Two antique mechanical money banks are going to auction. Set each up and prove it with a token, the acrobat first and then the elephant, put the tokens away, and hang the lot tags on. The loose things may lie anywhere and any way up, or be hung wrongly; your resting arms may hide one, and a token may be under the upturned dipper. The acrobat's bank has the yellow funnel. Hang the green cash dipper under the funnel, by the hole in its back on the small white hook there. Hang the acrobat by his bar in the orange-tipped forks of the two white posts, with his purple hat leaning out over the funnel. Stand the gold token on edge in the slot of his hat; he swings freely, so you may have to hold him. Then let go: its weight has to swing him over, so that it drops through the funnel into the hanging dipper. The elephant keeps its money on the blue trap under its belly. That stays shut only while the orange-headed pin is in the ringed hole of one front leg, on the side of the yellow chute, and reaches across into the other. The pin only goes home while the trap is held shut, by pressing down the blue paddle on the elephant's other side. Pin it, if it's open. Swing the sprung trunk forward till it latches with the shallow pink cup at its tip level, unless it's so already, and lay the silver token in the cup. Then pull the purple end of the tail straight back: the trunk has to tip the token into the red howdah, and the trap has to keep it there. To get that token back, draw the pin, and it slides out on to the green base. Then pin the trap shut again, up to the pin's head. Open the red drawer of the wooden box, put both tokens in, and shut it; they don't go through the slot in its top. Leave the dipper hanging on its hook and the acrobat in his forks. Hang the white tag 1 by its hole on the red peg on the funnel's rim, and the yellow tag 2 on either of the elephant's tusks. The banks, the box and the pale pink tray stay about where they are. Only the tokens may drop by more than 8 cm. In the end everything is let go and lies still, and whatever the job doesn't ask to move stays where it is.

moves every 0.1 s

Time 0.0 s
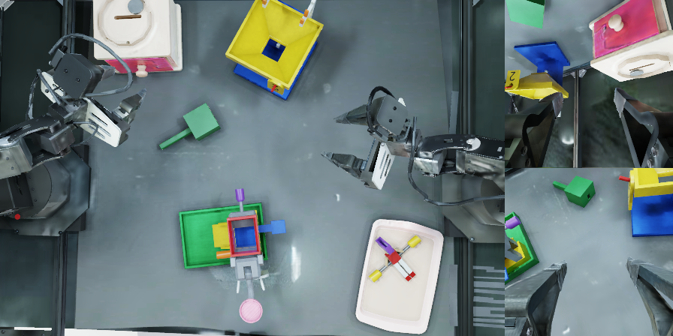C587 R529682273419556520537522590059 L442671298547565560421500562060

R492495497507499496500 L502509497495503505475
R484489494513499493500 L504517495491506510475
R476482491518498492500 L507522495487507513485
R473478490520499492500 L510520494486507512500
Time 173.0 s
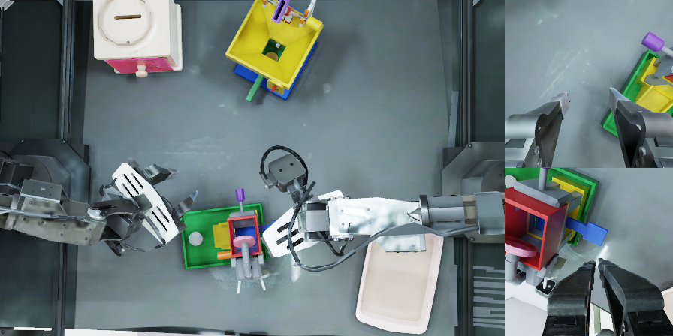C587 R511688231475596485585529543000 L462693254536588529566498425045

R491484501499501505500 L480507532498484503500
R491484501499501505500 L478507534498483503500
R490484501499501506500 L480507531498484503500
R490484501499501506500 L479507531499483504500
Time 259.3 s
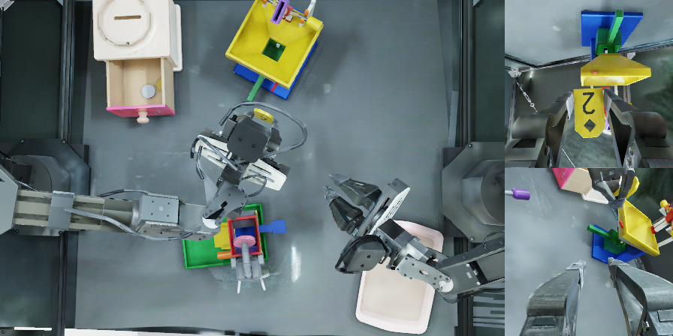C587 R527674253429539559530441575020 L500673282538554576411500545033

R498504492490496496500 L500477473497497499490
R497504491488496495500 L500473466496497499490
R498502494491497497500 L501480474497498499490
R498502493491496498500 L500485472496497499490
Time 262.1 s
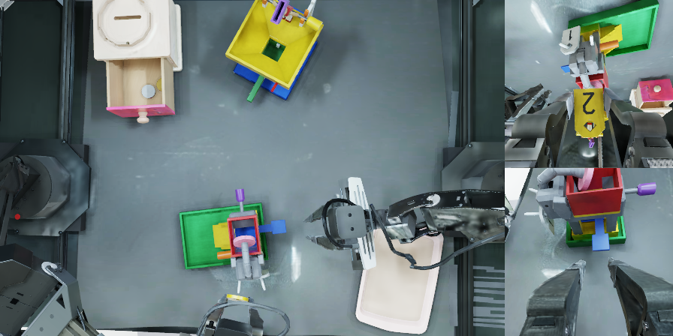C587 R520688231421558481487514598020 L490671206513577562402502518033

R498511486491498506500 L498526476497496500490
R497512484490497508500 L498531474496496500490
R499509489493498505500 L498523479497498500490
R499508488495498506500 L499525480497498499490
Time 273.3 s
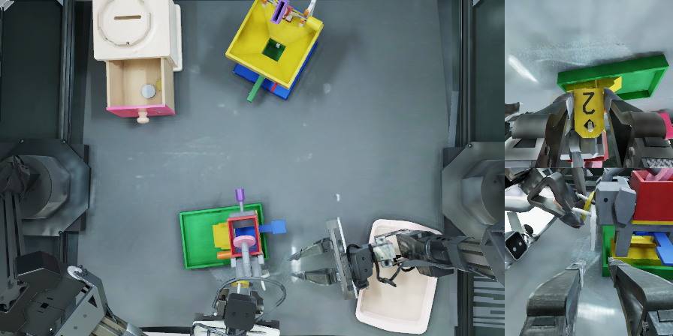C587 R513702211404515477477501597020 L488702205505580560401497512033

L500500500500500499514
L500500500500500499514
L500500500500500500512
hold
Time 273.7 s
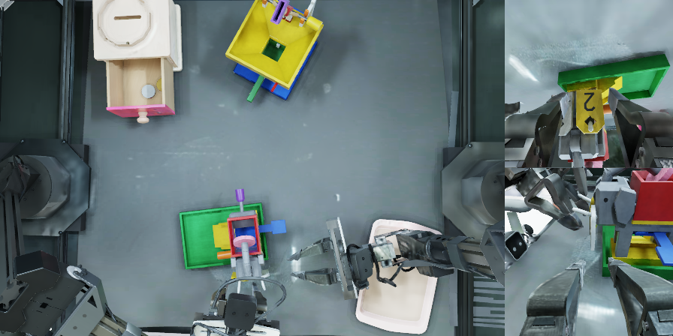C587 R513702211404515477477501597020 L488702205505580560401498512045

hold
hold
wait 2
L499488490
L499475479
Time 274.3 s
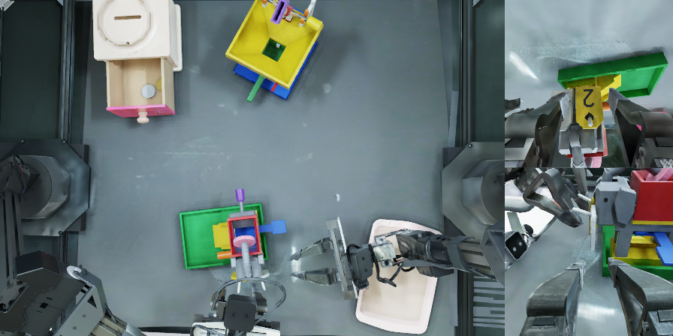C587 R513702211404515477477501597020 L489699204505580560401498511045

L495465473500501500460
L491464470500502500460
L482475489501501501468
L475485509501500501488
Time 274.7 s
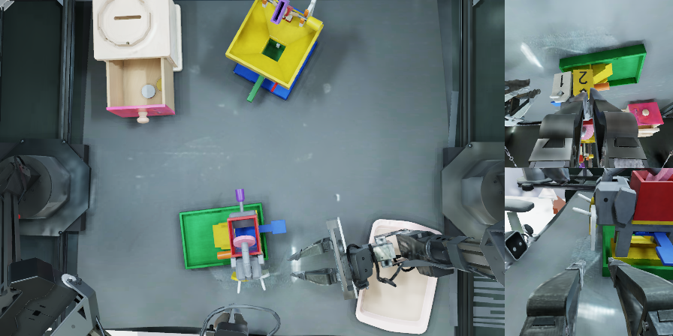C587 R513702211404515477477501597020 L485688199505580560401498511000

L478490517
L478490521
L475492525501499500500
L473492528
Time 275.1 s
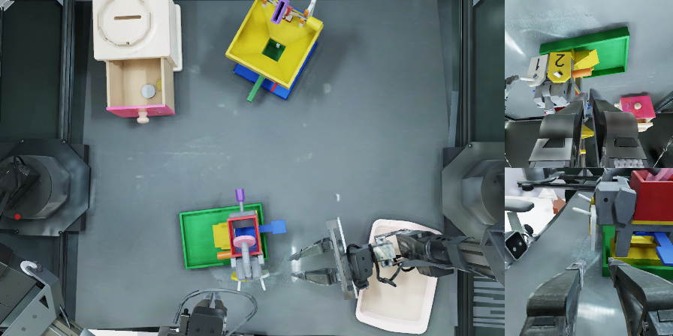C587 R513702211404515477477501597020 L476683206505579561401498511000

L472493530501498500500
L472493530
L472493531502498500500
L473493531
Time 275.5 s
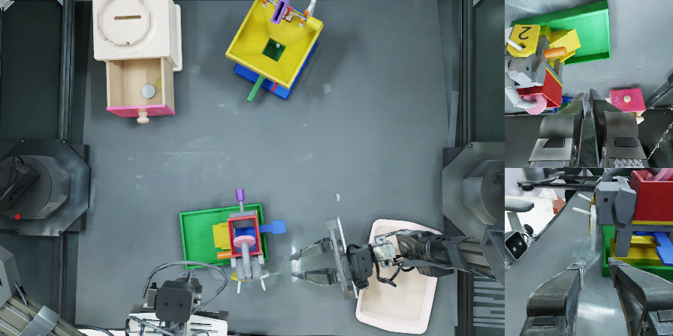C587 R513702211404515477477501597020 L467679217505579561400499509000

L473492531
L473493532502498500500
L474495533502498500500
L475498535503498500500
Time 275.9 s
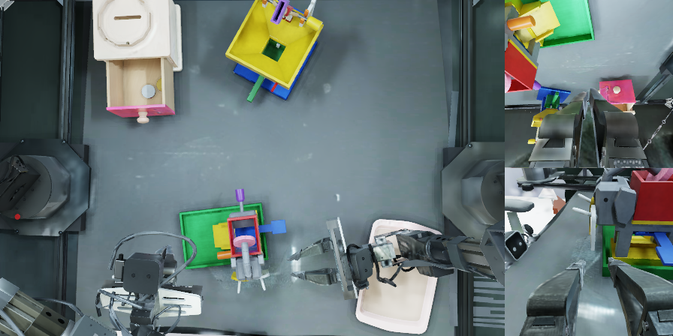C587 R513702211404515477477501597020 L458675226505578562400500508000

L476499535503498501500
L477503536503498500500
L478506538503498501500
L479508538503498501500
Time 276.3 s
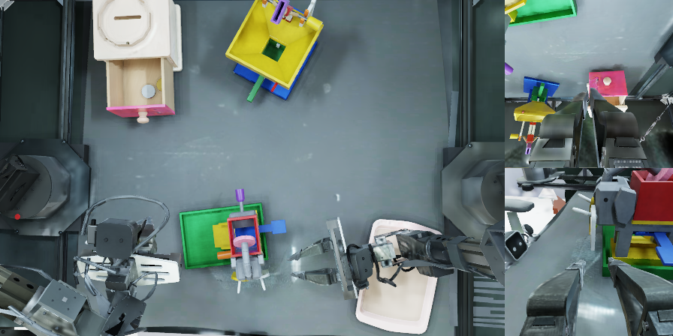C587 R513702211404515477477501597020 L449674240504577563400501505000

L482512538503498501500
L483515538503498501500
L484518538503498502500
L487521538503498502500
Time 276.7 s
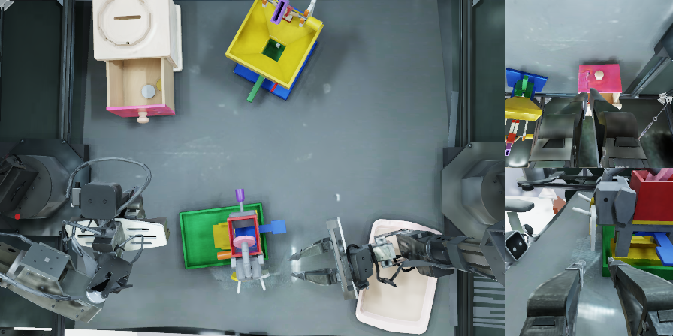C587 R513702211404515477477501597020 L443677253503576565400503502000

L489524538503499502500
L490525537504499502500
L492526537504499503500
L493527537503499503500
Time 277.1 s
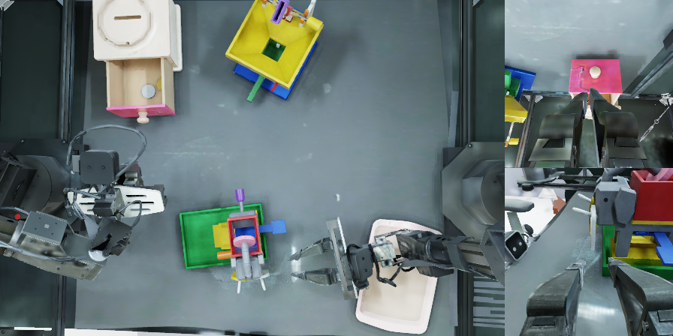C587 R513702211404515477477501597020 L441684266503575567400504499000

L494527538503499503500
L494526536503499503500
L494524532502500503500
L495522526502500504500
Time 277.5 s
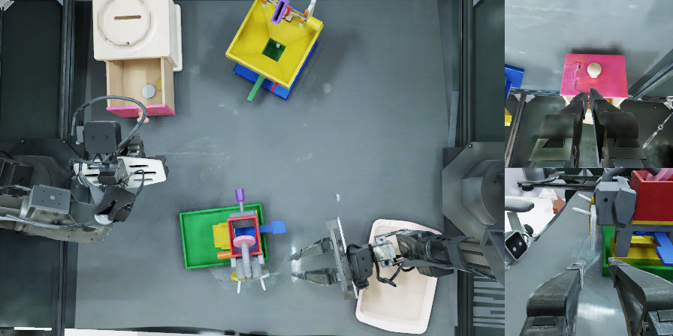C587 R513702211404515477477501597020 L440690278503573568400506497000

L495520521502500504500
L495517517502501504500
L496515514501501504500
L496513512501500504500
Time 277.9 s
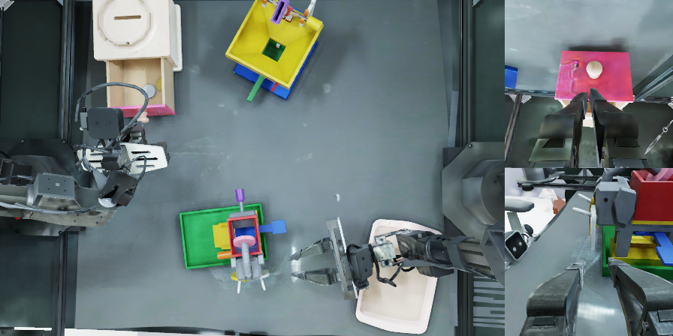C587 R513702211404515477477501597020 L439693283503573569400506498000

L496513510501500504500
L495512509501500504500
L495512508500500504500
L496512508500500504500
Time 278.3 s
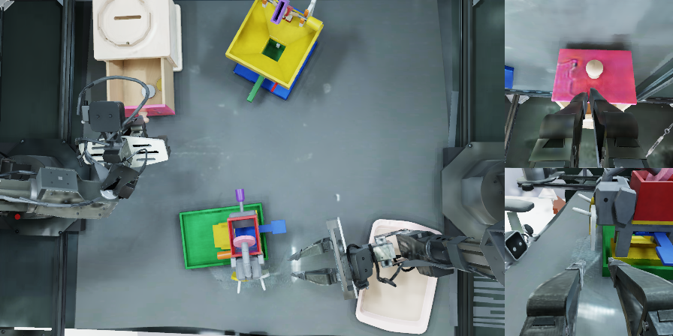C587 R513702211404515477477501597020 L439695286502572569400506497000

L496512507500500504500
L495510504500501505500
L495509502500501505500
L495509501501501505500
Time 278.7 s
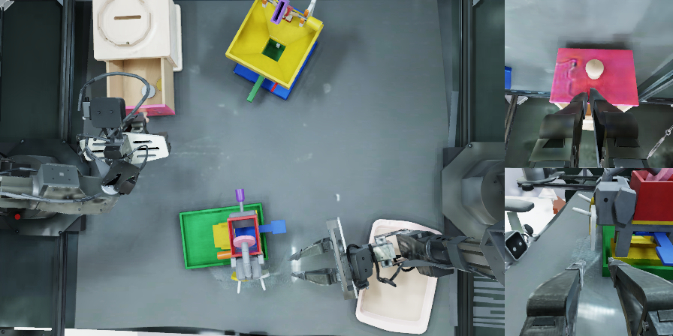C587 R513702211404515477477501597020 L439695287502573569400506497000

L496508501501501504500
L497508500500500504500
L497508500500500504500
L497508500500500504500
L497507500500500504500
L496508500500500504500
L496508500500500504500
L497508500500500503500
L497508500500500503500
L497507500500500504500
L496507500500500504500
L496508500500500504500
L496507513500500504500
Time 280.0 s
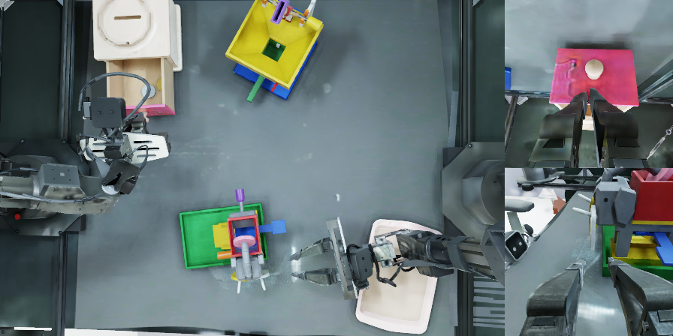C587 R513702211404515477477501597020 L439696288502572569400505498000

L496507526500500504500
L494507537500500504500
L494507539500500503500
L495507526500500503500
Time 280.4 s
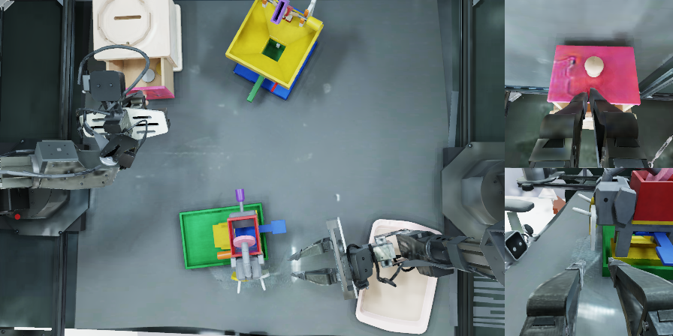C587 R513702211404515477477501597021 L438695298502572569400505497000

L496507522500500503500
L497507520500502504500
L497508522500501504500
L498508517500500503500
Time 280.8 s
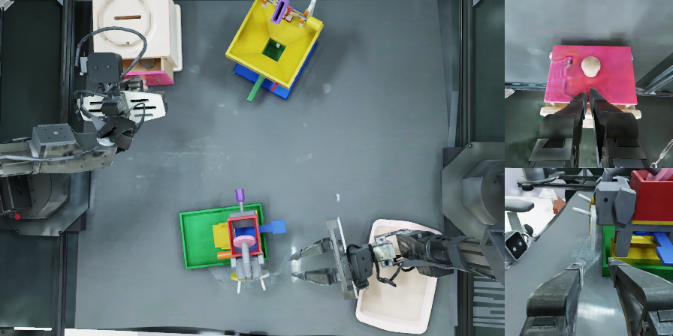C587 R513702211404515477477501597021 L437696307501572570400505497000

L499507514499501503500
L501507512499501503500
L501506511
L501506510
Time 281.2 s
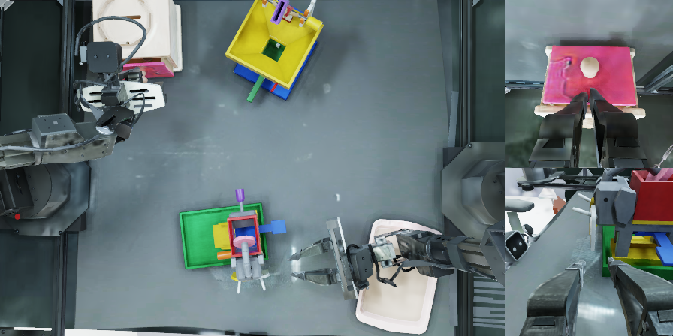C587 R513702211404515477477501597021 L436696310501572570400504497000

L501506507
L501506507
L501507508499501503500
L501507509
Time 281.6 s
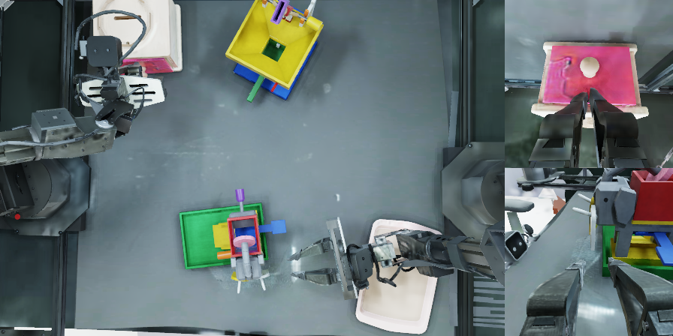C587 R513702211404515477477501597021 L436696312501572570400504497000

L501506506
L501507503
L501506503
L500506503
L500506503
L501506502
L501506502
L500506502
L501506502
L500506502
L501506502
L500506503
L500506502
R492502497 L500494494
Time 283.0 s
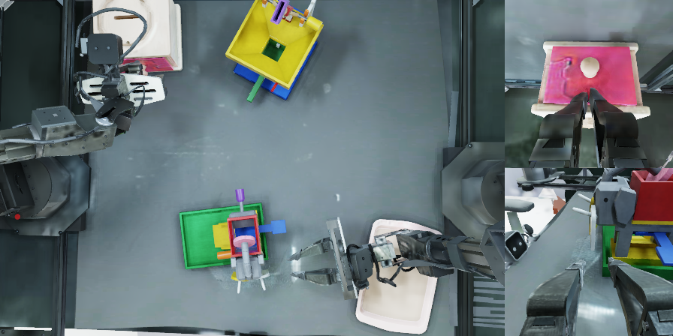C587 R513702211404515477477501597021 L436696313501572570400504498000

R482502495499500500500 L501481486
R482503496 L503481486
R480504498 L506480480499504502500
R478505498 L506477477499506502500
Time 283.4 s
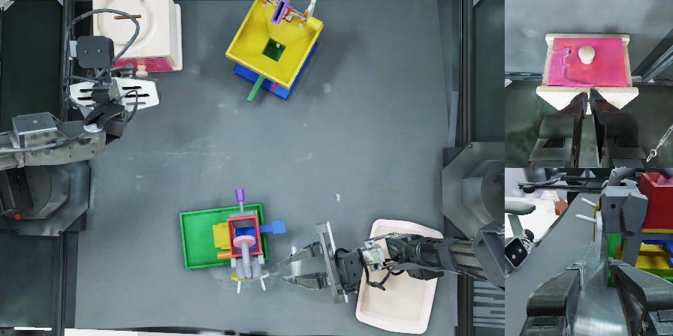C587 R508702209404515476476502597021 L436687309501572570400503498000

R479504498499501500500 L506479478499506502500
R482504499 L507485478498511503500
R483503499 L506488477497517504500
R484503499 L506490475496521505500
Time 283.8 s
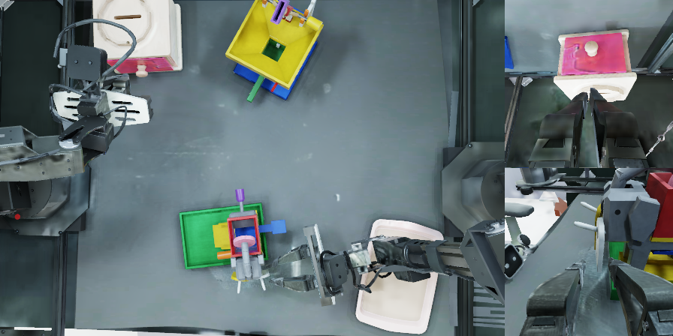C587 R502703207404515476476503597021 L437678301510573568401502513000

R485503500 L505493474496523506500
R489502502 L505496473496523506500
R493501502 L505497473496523506500
R496501503 L504501482497515505500
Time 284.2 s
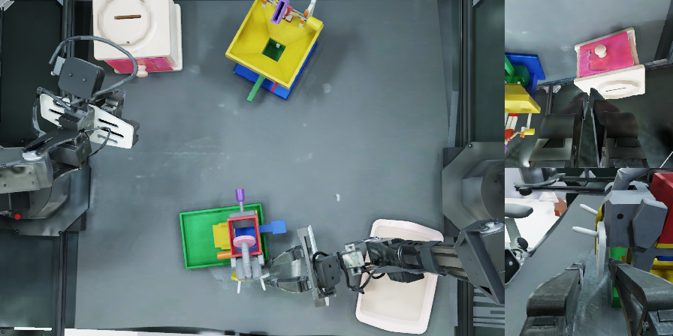C587 R500703207404515476477503597021 L438674293524575561407499537000

R497501502 L504502484497513505500
R497501502 L504502484498514505500
R497501502 L505500483498515505500
R497501502 L505503487498511504500
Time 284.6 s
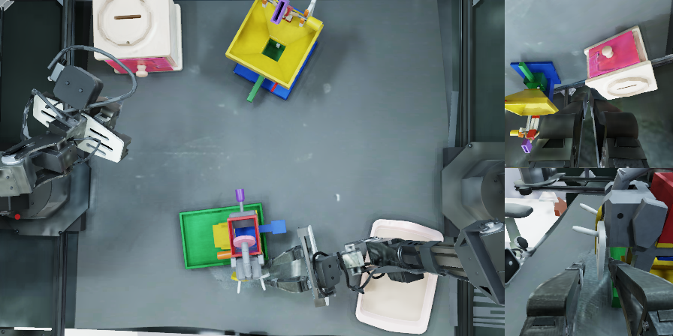C587 R500703207404515476477503597021 L438671289531577556414498550000

R496501503 L505504489498509504500
R497501503 L505504490498508504500
R498500502 L506503489498509504500
L506502489499509503500
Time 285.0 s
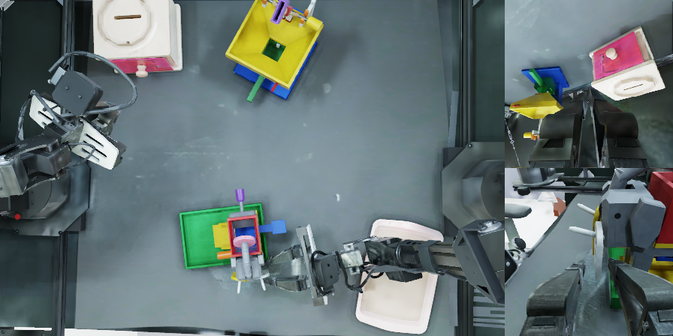C587 R499704207404515477477503597021 L438671287533578552418497557000

L507501489499509503500
L507501489499509503500
L507503492499506503500
L507503495499503503500
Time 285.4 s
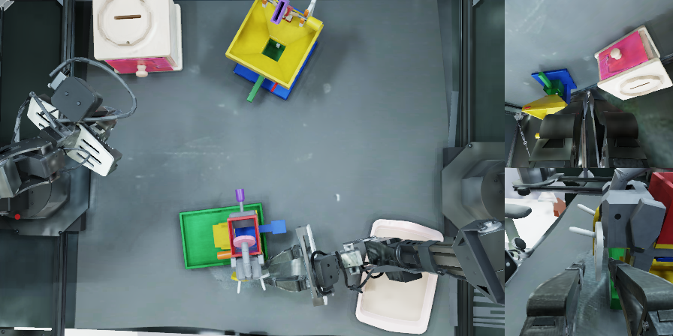C587 R499704207404515477477503597021 L438670284537579549422497563000

L507504496499502502500
L507504497500502502500
L507504497500502503500
L506504497500502503500
L506504498500502502500
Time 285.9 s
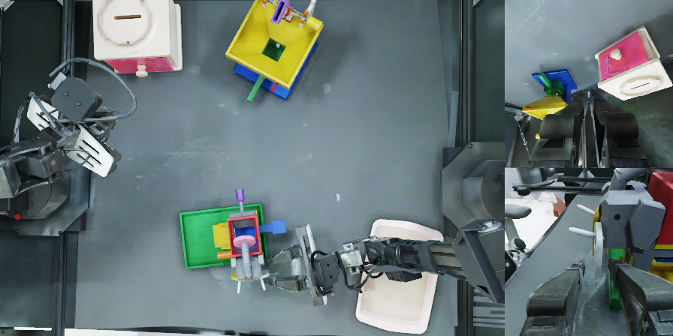C587 R499704207404515477477503597021 L438670284536579549422497563000

L507504498
L507504497500502502500
L507504498500502503500
L506504498500502503500
L506504498500502503500
L507504498
L507504498
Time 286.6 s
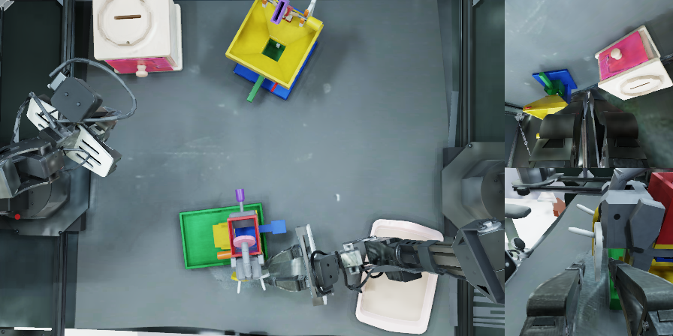C587 R499704208404515477477503597021 L438670284537579549423497563000

R500500500500500500479 L507504498
R500500500500500500479 L507504498
R500500500500500500492 L507504498
L505504498
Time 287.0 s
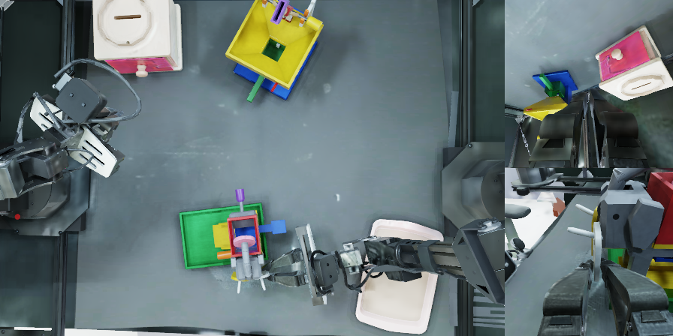C587 R499704208404515477477503597004 L439670284536580549423496564000

L504502498
L503502498
L503502498
L503502499
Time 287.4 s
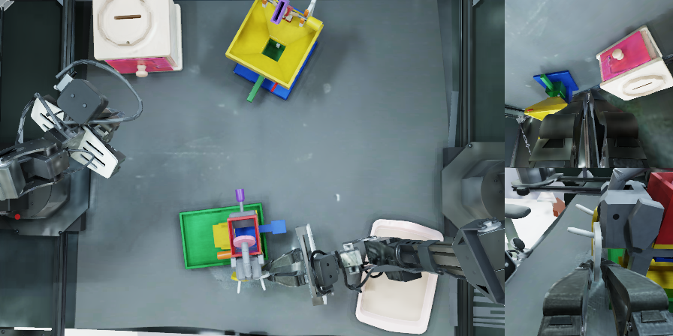C587 R499704208404515477477503597004 L439670284536580548423496564000

L502502499
L502501499
L502501499
L502501499
L502501499
L502501499
L502501499
L501501499
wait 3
R501497496
R503494492
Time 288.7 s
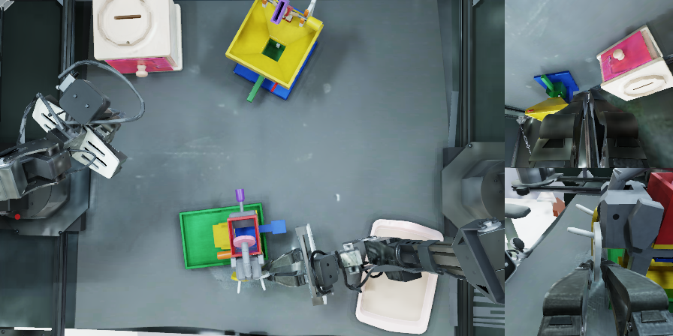C587 R499704208404515478478503597004 L439670283536580548424495564000

R504492488
R505490484
R506489481
R506489482
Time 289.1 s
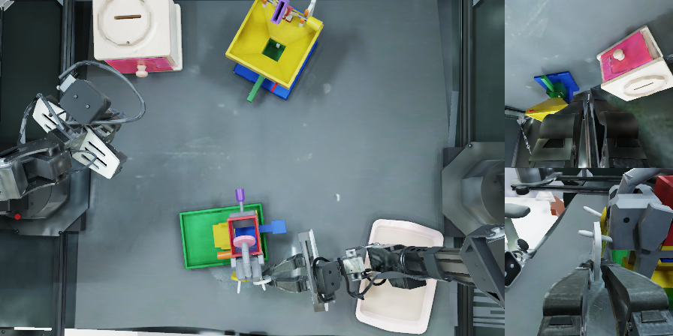C587 R500702205404516479479502598004 L439671283536580548424495564000

R505490483
R504491487
R504492487
R504491485
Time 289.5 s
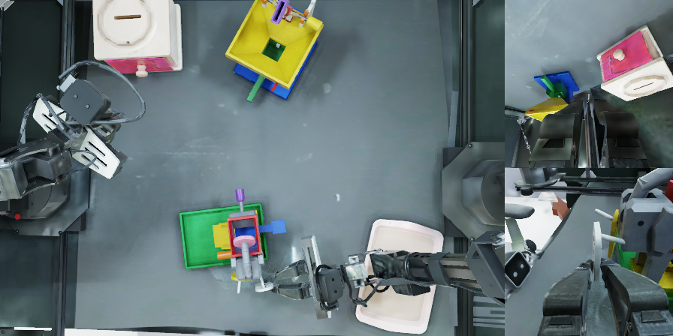C587 R501702202404516478478502598004 L439671283536580548424495564000

R504491487
R503490489
R501490494
R500490495
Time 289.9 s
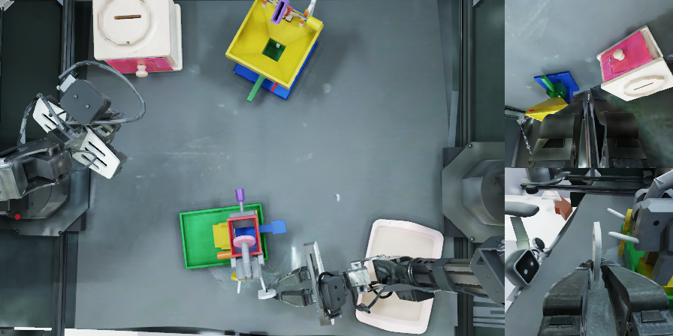C587 R502701199404517477477502597004 L439671283536580548424495564000

R499491497
R499490497
R500491497
R500491497
R500491497
R499491497
R500492497
R499491497
R499491497
R500492498
R500491498
R513485498
R528480498
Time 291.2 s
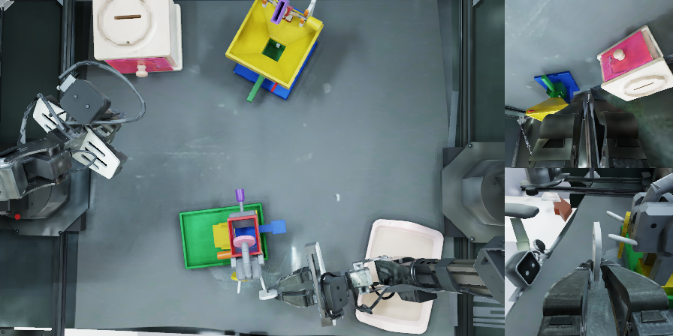C587 R504699199404516478478502598004 L440671283536580548424495564000

R527482497
R528483505498502501497
R530482515497505501497
R524484513497504501497
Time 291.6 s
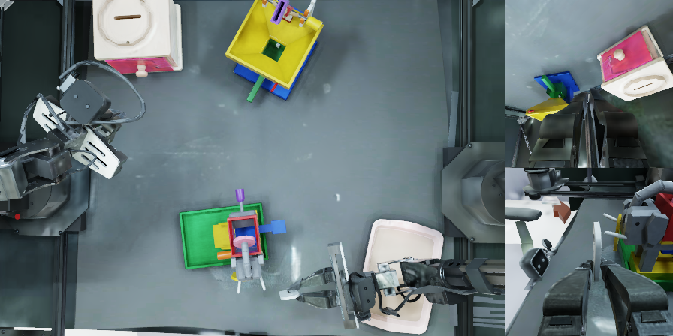C587 R512695201403515480480504598004 L440671283536580548424495564000

R510489521496506502497
R498493533495510502497
R493494543494513503497
R491495548493514503497
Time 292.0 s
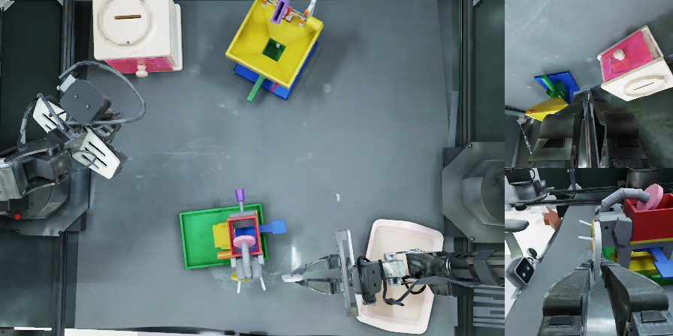C587 R513692211401511489490509599004 L440671283536580548424495564000

R492496547493514502497
R492497547493514502497
R492497546493514502497
R492497547494514502497
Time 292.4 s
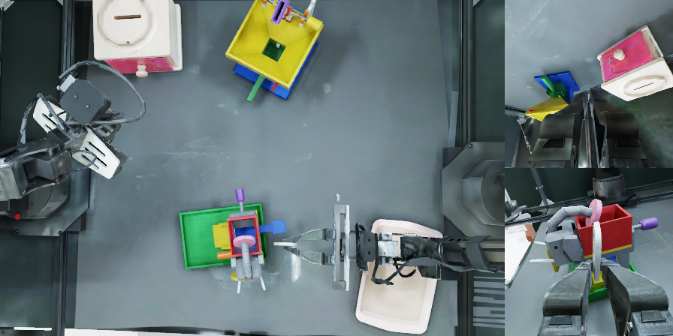C587 R509690226400508504506517598004 L440671283536580548424495564000

R492499546494513501497
R493499546494513501497
R492498545494514502497
R491497544493514503497
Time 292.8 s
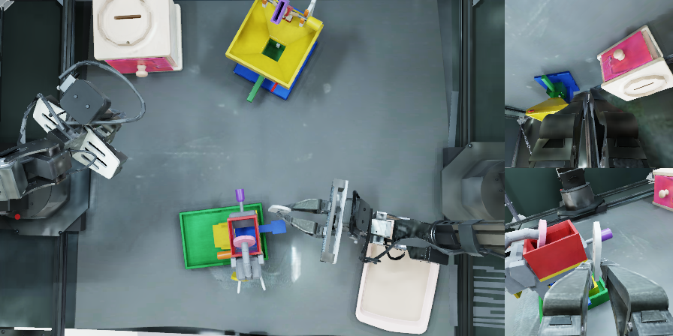C587 R506689241402507519520524595004 L440671283536580548424495564000

R490498544493514503497
R490497545493513502497
R491498545493513502497
R491497545493514502497
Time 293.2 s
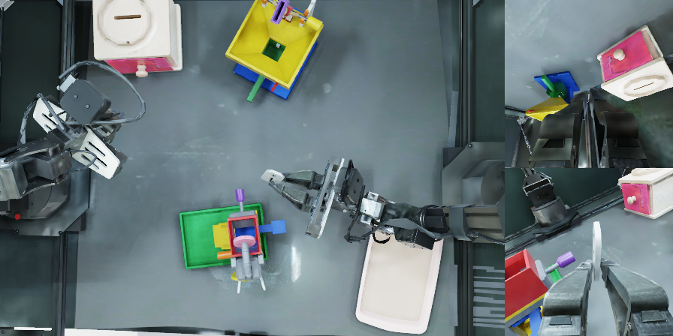C587 R503688256406507534534532589004 L440671283536580548424495564000

R490496544493514503497
R490498544493513502497
R491498543493513502497
R492498540494512502497
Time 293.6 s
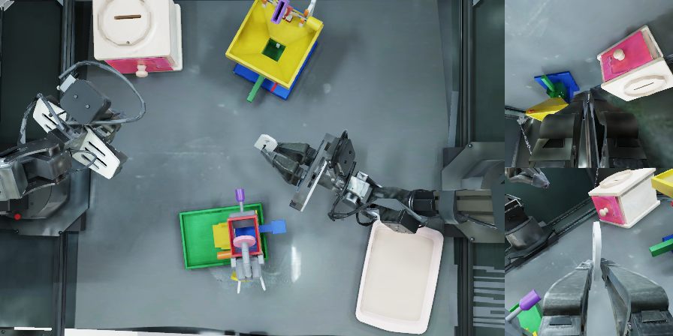C587 R499687271412507547546539580004 L440671283536580548424495564000

R493498534495510502497
R494498529496509502497
R496499520497506502497
R499500516497505501497
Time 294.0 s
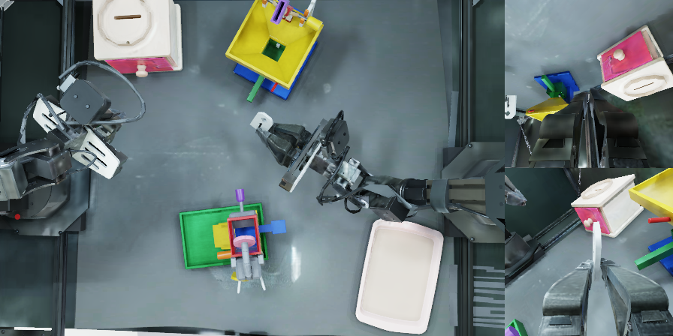C587 R497687279416508554552543574004 L440671283536580548424495564000

R501501515498504501497
R501502514498503501497
R501502513
R501501511
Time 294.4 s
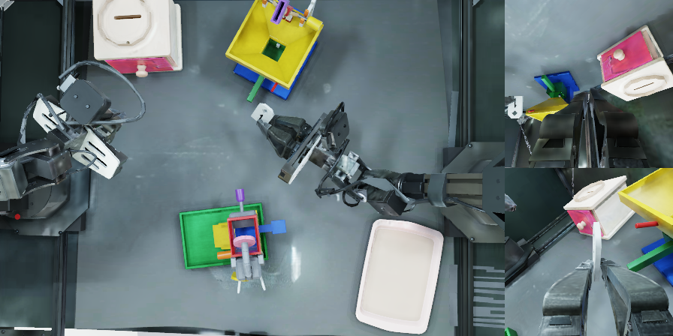C587 R497688283418509556554544572004 L440671283536580548424495564000

R501501510499502501497
R501501511
R500500509
R500499507
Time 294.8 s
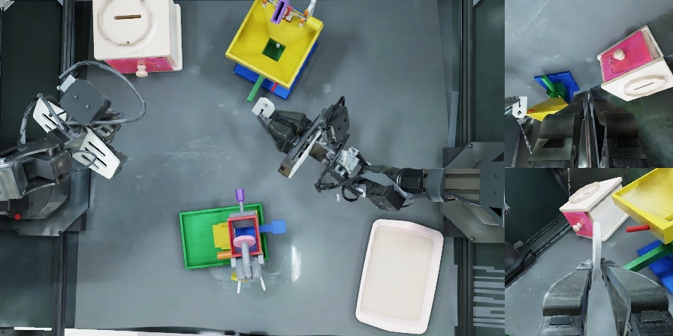C587 R498689286418509557555545571004 L440671283536580548424495564000

R500498504
R500499503
R500499502
R500499502
R500499502
R500499503
R500499502
R500498502
R500498502
R500499503
R500498502
R500499503
R501500506
R503501509499502501497
